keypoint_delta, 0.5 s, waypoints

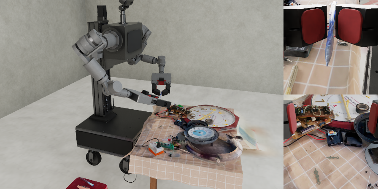R 139 643 1623, 74 38 55, 59 1 -81, 106. L 161 736 2020, -7 31 -95, -99 6 10, 2. Base. Camera 861, 0 34 94, 100 0 0

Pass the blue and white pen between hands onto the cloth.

R501500498504501499500501496 L500579524513502499505503501 B500500503
